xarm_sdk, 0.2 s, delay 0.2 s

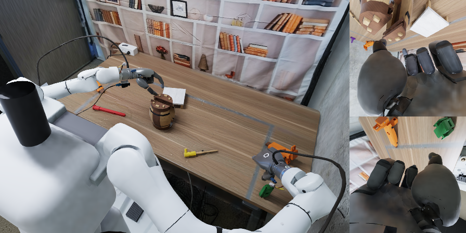R 351 -541 142, 33 -24 -91, -82 -55 -16, 45, tips -65 -137 233, -63 -195 232, -28 -136 138, -7 -141 132, 7 -152 120. L 515 44 208, 1 -54 -84, 100 2 0, 52, tips -71 136 222, -71 200 222, -32 148 126, -15 158 120, 5 162 111. Camera -231 -439 965, 60 31 -73, 46 -89 0
right.set_servo_cartesian([350.9, -540.8, 141.5, -170.3, -22.2, -59.6])
right.set_gripper_position(406)
right.move_thumb(-64.7, -136.8, 232.8)
right.move_index(-63.4, -195.4, 232.3)
right.move_middle(-28.2, -136.2, 137.6)
right.move_ring(-6.8, -141.0, 132.5)
right.move_little(6.9, -152.1, 120.4)
left.set_servo_cartesian([515.2, 43.6, 207.5, 180.0, 32.6, 91.3])
left.set_gripper_position(461)
left.move_thumb(-70.7, 136.0, 222.1)
left.move_index(-70.6, 199.5, 222.2)
left.move_middle(-31.8, 148.5, 125.5)
left.move_ring(-15.2, 157.6, 120.2)
left.move_little(4.6, 161.8, 111.1)

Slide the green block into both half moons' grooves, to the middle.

right.set_servo_cartesian([325.1, -556.0, 133.0, -175.9, -27.4, -56.4])
right.set_gripper_position(394)
right.move_thumb(-64.7, -136.7, 232.8)
right.move_index(-63.5, -195.6, 232.3)
left.set_gripper_position(488)
left.move_thumb(-70.7, 136.1, 222.1)
left.move_index(-70.5, 199.3, 222.2)
left.move_middle(-31.8, 148.4, 125.6)
left.move_little(4.6, 161.8, 111.0)
